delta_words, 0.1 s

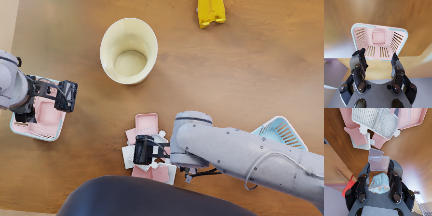R 58 974 67, 0 100 -3, 9 3 100, 51. L -314 927 180, 0 100 0, -12 0 -99, 69. Camera 1055, 0 98 18, 100 0 0

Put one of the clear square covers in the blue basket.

R right 24 up 12 away 1 cw 6 close 16 L right 0 close 1
